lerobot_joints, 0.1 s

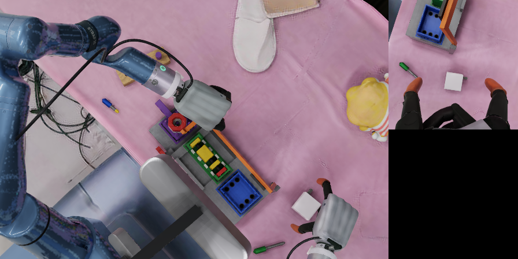R joints 41 -69 14 -101 -51 43 -15, 423 -167 138, -2 31 -95, 95 30 8, 104, tips 30 70 137, 23 165 137, 4 69 73, -14 77 67, -33 79 67. L joints -63 -63 4 -81 121 52 4, 404 139 181, 34 3 -94, 9 -100 0, 30, tips -18 94 117, -3 121 149, 7 71 81, 25 77 72, 45 80 77. Camera 223 -9 1374, 10 11 -99, 74 -67 0
{"right_j1.pos": 41.5, "right_j2.pos": -69.1, "right_j3.pos": 13.8, "right_j4.pos": -101.1, "right_j5.pos": -51.0, "right_j6.pos": 43.0, "right_j7.pos": -15.4, "right_grip.pos": 100, "right_thumb_x.pos": 29.9, "right_thumb_y.pos": 69.6, "right_thumb_z.pos": 137.4, "right_index_x.pos": 22.6, "right_index_y.pos": 165.0, "right_index_z.pos": 137.2, "right_middle_x.pos": 3.6, "right_middle_y.pos": 69.1, "right_middle_z.pos": 73.4, "right_ring_x.pos": -13.6, "right_ring_y.pos": 77.3, "right_ring_z.pos": 67.5, "right_little_x.pos": -32.5, "right_little_y.pos": 79.4, "right_little_z.pos": 67.3, "left_j1.pos": -62.6, "left_j2.pos": -63.2, "left_j3.pos": 3.9, "left_j4.pos": -81.1, "left_j5.pos": 120.9, "left_j6.pos": 51.6, "left_j7.pos": 4.0, "left_grip.pos": 30, "left_thumb_x.pos": -17.6, "left_thumb_y.pos": 94.2, "left_thumb_z.pos": 117.3, "left_index_x.pos": -2.5, "left_index_y.pos": 121.3, "left_index_z.pos": 149.1, "left_middle_x.pos": 7.0, "left_middle_y.pos": 71.3, "left_middle_z.pos": 80.6, "left_ring_x.pos": 24.7, "left_ring_y.pos": 76.8, "left_ring_z.pos": 71.6, "left_little_x.pos": 45.1, "left_little_y.pos": 79.6, "left_little_z.pos": 77.1}

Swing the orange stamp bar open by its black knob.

{"right_j1.pos": 41.5, "right_j2.pos": -69.1, "right_j3.pos": 13.8, "right_j4.pos": -101.1, "right_j5.pos": -51.0, "right_j6.pos": 43.0, "right_j7.pos": -15.4, "right_grip.pos": 99, "right_thumb_x.pos": 29.9, "right_thumb_y.pos": 69.6, "right_thumb_z.pos": 137.4, "right_index_x.pos": 22.6, "right_index_y.pos": 165.0, "right_index_z.pos": 137.2, "right_middle_x.pos": 3.6, "right_middle_y.pos": 69.1, "right_middle_z.pos": 73.4, "right_ring_x.pos": -13.6, "right_ring_y.pos": 77.3, "right_ring_z.pos": 67.5, "right_little_x.pos": -32.5, "right_little_y.pos": 79.4, "right_little_z.pos": 67.3, "left_j1.pos": -64.6, "left_j2.pos": -66.2, "left_j3.pos": 4.9, "left_j4.pos": -73.4, "left_j5.pos": 122.4, "left_j6.pos": 53.9, "left_j7.pos": -1.0, "left_grip.pos": 0, "left_thumb_x.pos": -17.7, "left_thumb_y.pos": 94.2, "left_thumb_z.pos": 117.4, "left_index_x.pos": -2.5, "left_index_y.pos": 120.8, "left_index_z.pos": 149.0, "left_middle_x.pos": 7.0, "left_middle_y.pos": 71.3, "left_middle_z.pos": 80.6, "left_ring_x.pos": 24.7, "left_ring_y.pos": 76.8, "left_ring_z.pos": 71.6, "left_little_x.pos": 45.1, "left_little_y.pos": 79.6, "left_little_z.pos": 77.2}
